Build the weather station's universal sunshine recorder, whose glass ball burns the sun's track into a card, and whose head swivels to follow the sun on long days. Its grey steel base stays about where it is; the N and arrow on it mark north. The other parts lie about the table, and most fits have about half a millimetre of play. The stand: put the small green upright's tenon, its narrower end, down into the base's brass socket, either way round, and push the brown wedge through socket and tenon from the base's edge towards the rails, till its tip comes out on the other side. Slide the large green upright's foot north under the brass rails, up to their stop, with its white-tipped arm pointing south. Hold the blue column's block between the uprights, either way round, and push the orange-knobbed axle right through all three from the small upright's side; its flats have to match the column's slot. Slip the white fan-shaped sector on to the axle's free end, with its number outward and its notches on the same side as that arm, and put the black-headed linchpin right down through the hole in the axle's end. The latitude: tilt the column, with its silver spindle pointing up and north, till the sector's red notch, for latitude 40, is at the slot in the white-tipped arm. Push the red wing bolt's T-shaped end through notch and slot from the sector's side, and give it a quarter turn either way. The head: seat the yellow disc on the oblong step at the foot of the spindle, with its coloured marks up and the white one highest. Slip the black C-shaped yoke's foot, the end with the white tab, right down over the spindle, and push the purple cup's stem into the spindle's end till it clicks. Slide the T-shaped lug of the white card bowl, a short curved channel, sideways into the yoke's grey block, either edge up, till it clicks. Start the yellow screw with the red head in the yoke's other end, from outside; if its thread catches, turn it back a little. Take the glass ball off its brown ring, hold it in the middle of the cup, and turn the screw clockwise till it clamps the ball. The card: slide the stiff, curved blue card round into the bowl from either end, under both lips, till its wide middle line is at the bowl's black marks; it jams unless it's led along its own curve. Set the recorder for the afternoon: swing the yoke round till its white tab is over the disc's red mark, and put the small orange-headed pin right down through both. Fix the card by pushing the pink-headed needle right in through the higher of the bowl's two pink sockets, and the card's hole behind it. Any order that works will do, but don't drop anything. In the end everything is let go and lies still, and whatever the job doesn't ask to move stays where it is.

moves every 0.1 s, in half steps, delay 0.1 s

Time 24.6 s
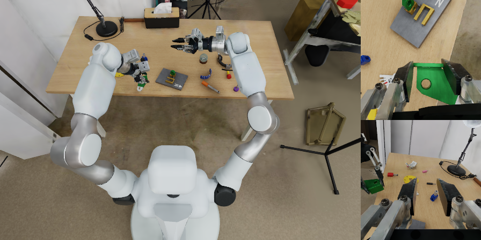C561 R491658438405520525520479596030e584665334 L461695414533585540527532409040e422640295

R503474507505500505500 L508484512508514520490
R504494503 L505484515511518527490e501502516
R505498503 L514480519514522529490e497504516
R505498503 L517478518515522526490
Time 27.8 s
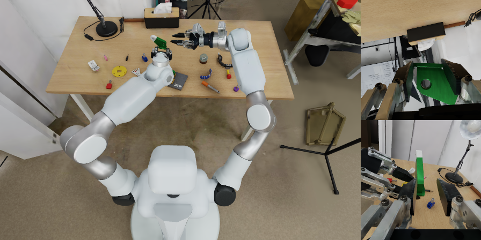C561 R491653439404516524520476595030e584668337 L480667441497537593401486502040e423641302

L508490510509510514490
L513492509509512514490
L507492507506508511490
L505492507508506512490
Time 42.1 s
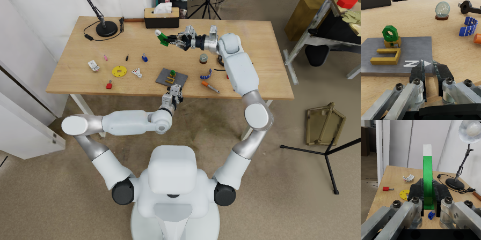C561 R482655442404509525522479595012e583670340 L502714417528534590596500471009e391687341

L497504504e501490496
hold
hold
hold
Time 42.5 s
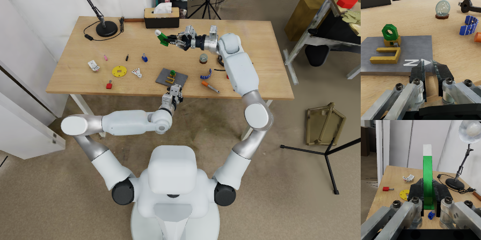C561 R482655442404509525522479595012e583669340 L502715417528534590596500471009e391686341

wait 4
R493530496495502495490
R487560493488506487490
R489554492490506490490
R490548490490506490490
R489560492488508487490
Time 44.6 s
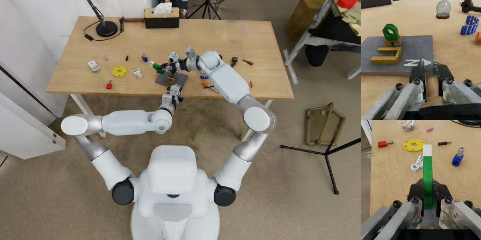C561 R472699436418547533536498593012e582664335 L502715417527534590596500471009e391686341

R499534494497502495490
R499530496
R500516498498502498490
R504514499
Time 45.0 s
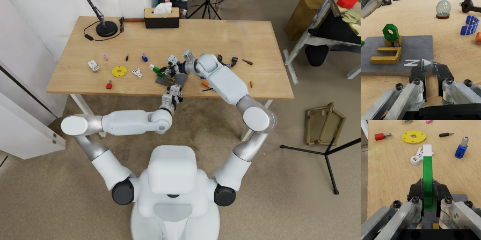C561 R472705436420550533537499593012e582664335 L502715417527534590596500471009e391686341

R506514499
R504516499
R506516501
R506516501
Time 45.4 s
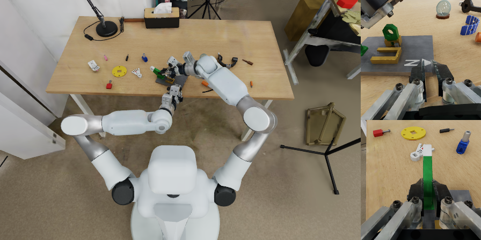C561 R472707435420550533538499593012e582664335 L502715417527534590596500471009e391686341

R508514500
R506510501
R504504501
R504502503
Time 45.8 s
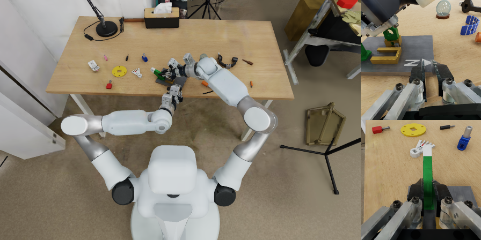C561 R473709435420550533538499593012e583665335 L502715417527534590596500471009e391686341

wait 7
R504504501498500498490 L500508498
R506506501 L500516498
R504504501 L500516498500498500500
R505504495 L500514498
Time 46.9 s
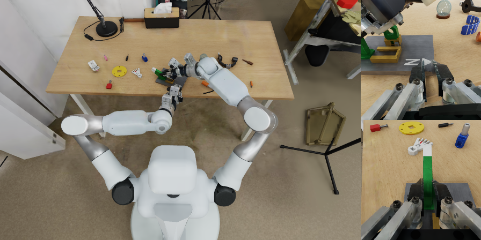C561 R474710436421551533538499592012e583665335 L502716418527534590596500471009e391686341

R509502494 L502510498
R512502492498502500490 L500510498e501488494
R507502493 L500508498e502486492
R506502493 L501508496
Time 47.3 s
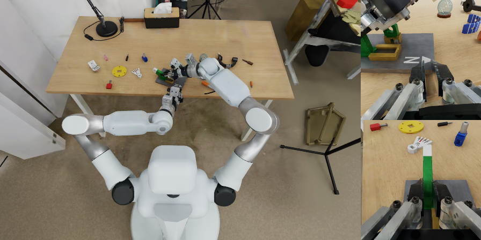C561 R476710435421551533539500592012e584665334 L502716418527533591596499472009e392686341

R505502495 L501508496
R507502495 L501508496
R507502495 L501508496
R507502495 L501508496
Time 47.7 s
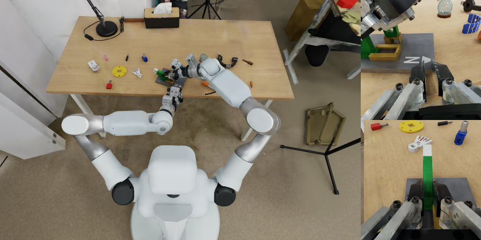C561 R477710434421551533539500592012e585665333 L502716418526533591596500472009e392685340

R507502497 L501508496
R504502499 L500506498e501492494
L500506498e499492494
L500506498
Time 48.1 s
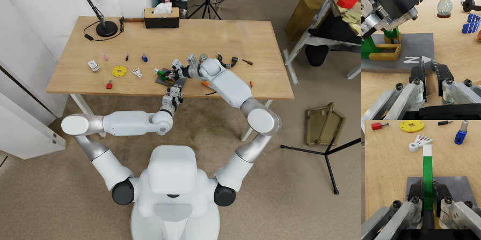C561 R477710434421551533539500592012e586664333 L502716418526533591596500472009e392684340

L500506498
L500506498
L500506498
L500506498
L500506498
L500506498
L500506498
L500506498
L500506498
R509502498 L500506498
R516500493 L500506498
R520500492 L500506498
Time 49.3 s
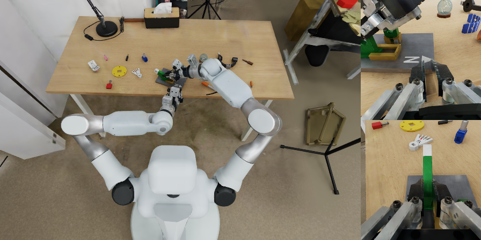C561 R478710434421551533539500592012e586664332 L502716417526533591596500472009e392684340

R518500491 L500506498
R509500496 L500506498
R509500498 L500506498
R509500496 L500506498
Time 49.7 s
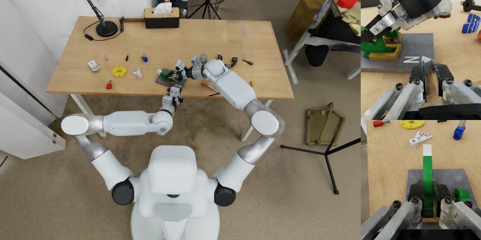C561 R482710432421551533539500592012e589664330 L502716417526533591596500472009e392684340

R511500494 L500506498
R511500494 L500506498
R511500494 L500506498
R511500496 L500506498
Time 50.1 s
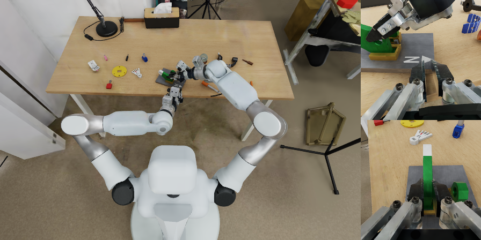C561 R484710431421551533539500592012e591665329 L502716417526533591596500472009e392684340

R507500497 L500506498
L500506500
L500506500
L500506500
L500506500
L500506500
L500506500
L500506500
L500506500
L500506500
L500506500
L500506500
L500506500
R502500500500500500519 L500506500
R500500500500500500519 L500506500
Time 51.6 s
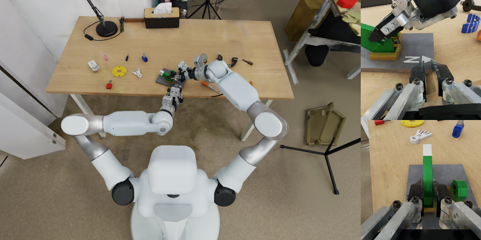C561 R485710431421551533539500592013e592665328 L502716417527533591596500472009e392684340

R498498500500500500516 L500506500
R493496496 L500506500
R516482491 L500506500
R538470485500502500500 L500506500
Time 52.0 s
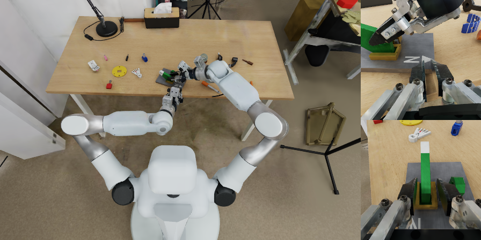C561 R486710430421552533539500592030e593665327 L502716417527533591596500472009e392684340

R562464498502514500500 L500506500
R565468509502522500500 L500506500
R553476509500522500500 L500506500
R553478511500522500520 L500506500
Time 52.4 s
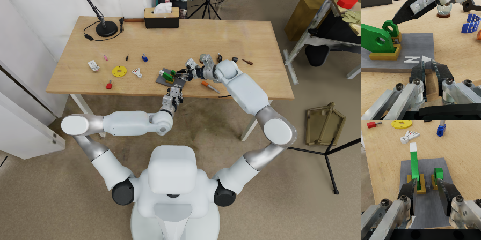C561 R498704431425551542549500587030e598663320 L502716417527533591596500472009e392684340

R560480514500526500520 L500506500
R560480516500526500514e505480456 L500506500
R560482514500526500500e499476455 L500506500
R566486517500528498500 L500506500
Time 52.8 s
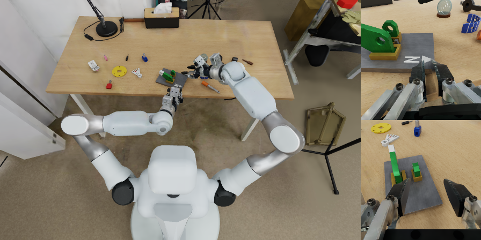C561 R510699434434551555564500577049e601661312 L502716417527533591596500472009e392684340

R560488514500524500500 L500506500
R560488514500526500500 L500506500
R566490517500528500500e493480464 L500506500
R556490514502524500500e484476466 L500506500
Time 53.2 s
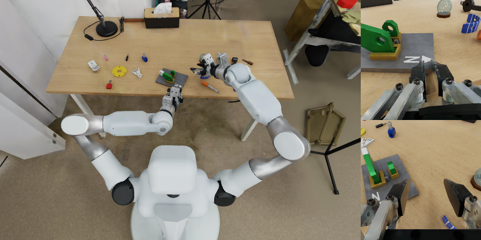C561 R521697438444551565576500565050e602660306 L502716417527533591596500472009e392684340

R562494517500526498500 L500506500
R566496517500530498500 L500506500
R558496516500526500500 L500506500
R556498514500524500500 L500506500
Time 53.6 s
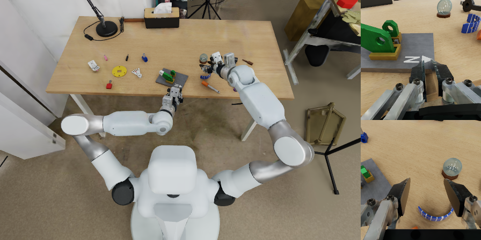C561 R536695442460551576589500547050e600656300 L502716417527533591596500472009e392684340

R566498517500528498500e477480481 L500506500
R556498515500524498500e473478484 L500506500
R558500516500524498500 L500506500
R570504518500530500500 L500506500
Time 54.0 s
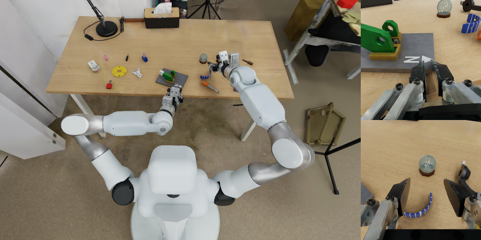C561 R548694445475551582595499530050e597653297 L502716417527533591596500472009e392684340

R560504516500526500500 L500506500
R556506515500524498500 L500506500
R566506517500528498500 L500506500
R560506516500526500500e506506511 L500506500
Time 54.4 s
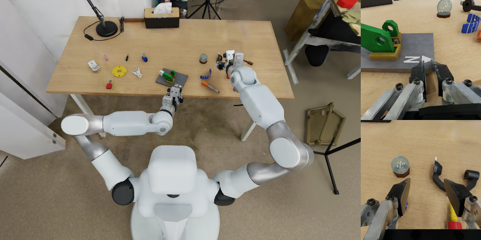C561 R561695448491551586599499510050e595652297 L502716417527533591596500472009e392684340

R560510516500526500500e514514519 L500506500
R562514519502528502500 L500506500
R554512517502524500500 L500506500
R556514517500524498500 L500506500
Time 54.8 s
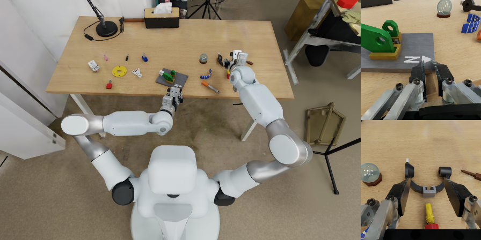C561 R574697452508550586600500491050e596653300 L502716417527533591596500472009e392684340

R565516519500528500500e519524537 L500506500
R560516518500526500500e533534539 L500506500
R553518519502524502500 L500506500
R557518520502526500500 L500506500
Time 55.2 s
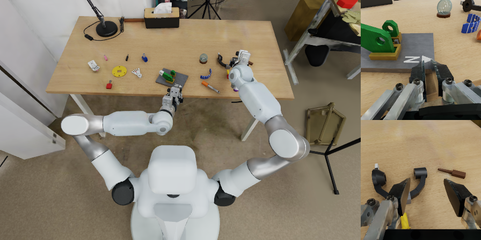C561 R588701455525550583596499472050e598657306 L502716417527533591596500472009e392684340

R558522518500526500500e514528542 L500506500
R560526516500526500500e523540546 L500506500
R552528517502522502500 L500506500
R544524515500520502500 L500506500
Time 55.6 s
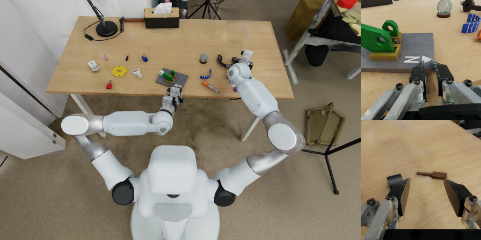C561 R600705458540550577589499455050e600662314 L502716417527533591596500472009e392684340

R536518511500516500500e514532533 L500506500
R523518509500510500500e527540528 L500506500
R509528506 L500506500
R501522504500502500500 L500506500
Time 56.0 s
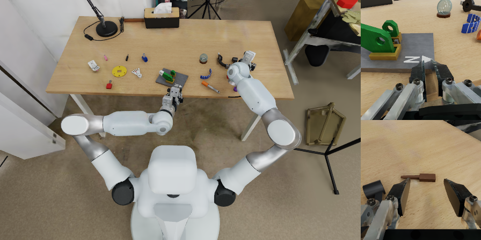C561 R607710460547550573584499446050e602667319 L502716417527533591596500472009e392684340

R504518503 L500506500
R504518501500502500500e522532513 L500506500
R504518501e526538513 L500506500
R500520502 L500506500
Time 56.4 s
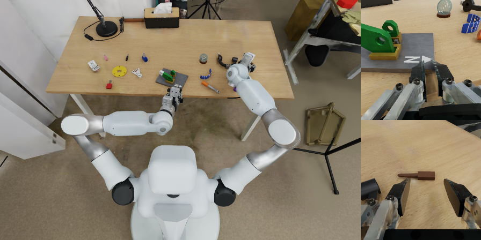C561 R608713460549549572583499445050e604670321 L502716417527533591596500472009e392684340

R498516502500502500500 L500506500
R502512500 L500506500
R500508502e509518508 L500506500
Re509516506 L500506500
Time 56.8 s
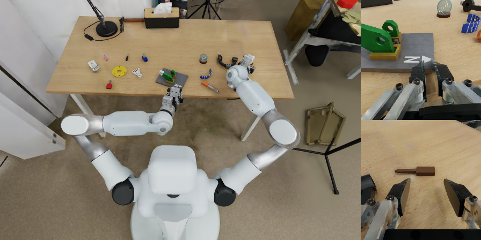C561 R608716460549550572583499444050e606673322 L502716417527533591596500472009e392684340

L500506500
L500506500
L500506500
L500506500
L500506500
L500506500
L500506500
L500506500
L500506500
L500506500
L500506500
R507504507 L500506500
R511510517 L500506500
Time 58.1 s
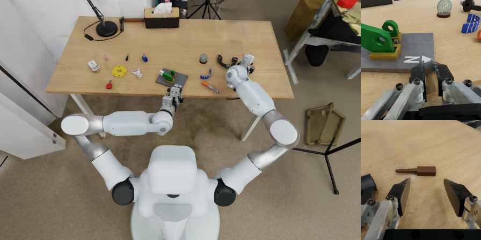C561 R608716461549550572583499444050e607675323 L502716417527533591596500472009e392684340

R511512518 L500506500
R507508514 L500506500
R506506511e508520510 L500506500
R504506511e510522510 L500506500
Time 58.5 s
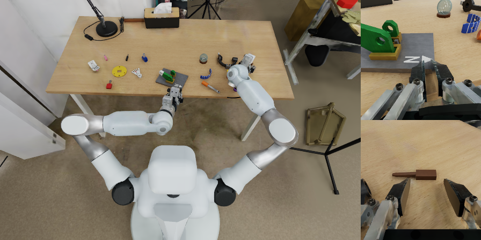C561 R610718463549550572583499444050e607676325 L502716417527533591596500472009e392683340

R504510511 L500506500
R506506511 L500506500
R504506509 L500506500
R501502504500500500470 L500506500
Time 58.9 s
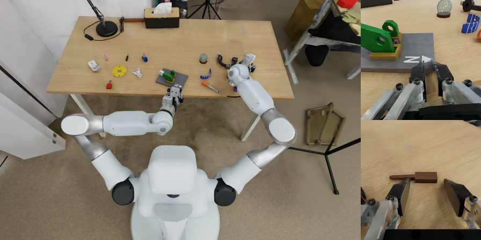C561 R612719465549550571583499444050e608679327 L502716417527533591596500472009e392683340

R497500504500500500470 L500506500
R496500501500498500479 L500506500
R496500501500498500489 L500506500
R496500501500500502489 L500506500
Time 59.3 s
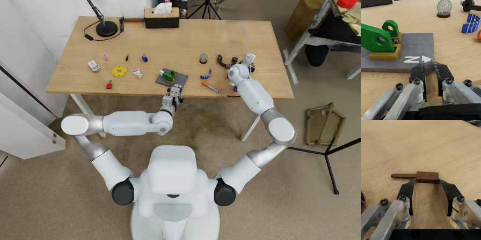C561 R612719466549550571583499444031e608679327 L502716417527533591596500472009e392683340

R498500500500500502489 L500506500
R498500500 L500506500
L500506500
L500506500
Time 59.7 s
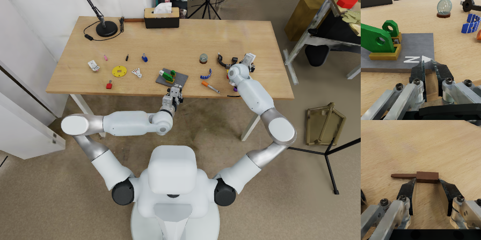C561 R612719466549550571583500444031e608679327 L502716417527533591596500472009e392683340

L500506500
L500506500
L500506500
L500506500
L500506500
L500506500
L500506500
L500506500
L500506500
L500506500
R494476501500498500490 L500506500
R488450500500494500490 L500506500
R465440503502484500490 L500506500
R442448503502474500490 L500506500
R451470498502478500490 L500506500
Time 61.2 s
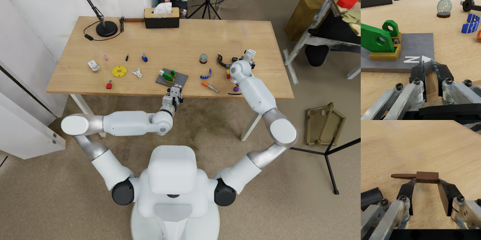C561 R606712466542551575587500451031e608677325 L502716417527533591596500472009e392683340

R452474496502478500490e516506483 L500506500
R439474498500472500490 L500506500
R445474499500476502490 L500506500
R445476497502476502490 L500506500
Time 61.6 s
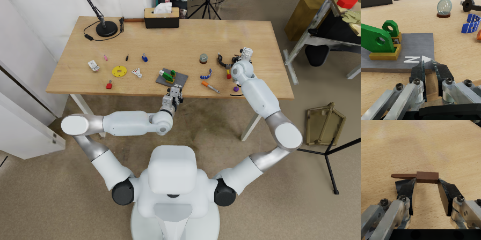C561 R595707465528551581595500468031e611677321 L502716417527533591596500472009e392683340

R437478497502470500490 L500506500
R449480498500476500490 L500506500
R447482497500476500490e495482487 L500506500
R437480499502472500490e493480486 L500506500
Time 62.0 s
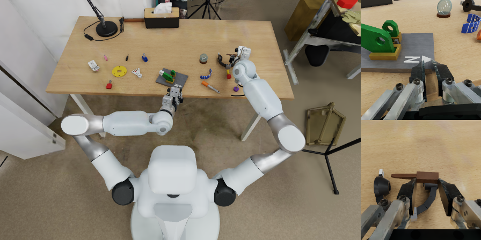C561 R583704465511552585599501486031e612677319 L502716417527533591596500472009e392683340

R453484499500478500490 L500506500
R451492498500476500490 L500506500
R441488498500472500490 L500506500
R453490499500478500490e487480495 L500506500
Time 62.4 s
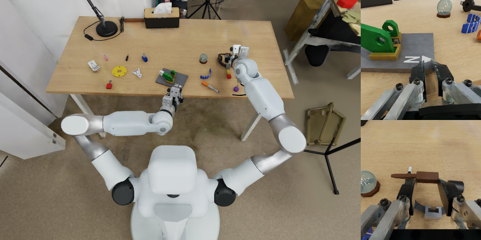C561 R571701464494552585600502506031e611675317 L502716417527533591596500472009e392683340

R451492500502478500490e480474496 L500506500
R441492500500472500490 L500506500
R457496499500478500490 L500506500
R455496501500478500490 L500506500
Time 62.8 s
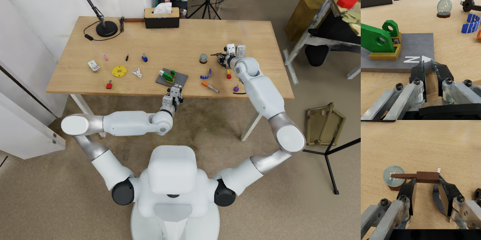C561 R559700463477552583597503525031e609672317 L502716417527533591596500472009e392683340

R437500499500472500490e474478509 L500506500
R451500502500478500490e468470506 L500506500
R457502501500478498490 L500506500
R447502501502472500490 L500506500
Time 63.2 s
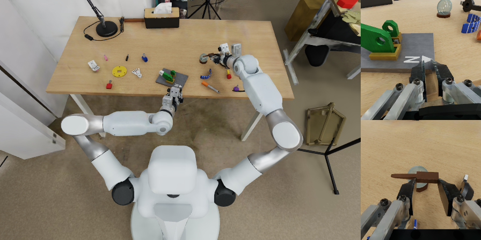C561 R547700463462552577591504542031e605669319 L502716417527533591596500472009e392683340

R454506503500480500490 L500506500
R451506502500478500490e465482520 L500506500
R435506499502470500490e458482526 L500506500
R458510504500480498490 L500506500
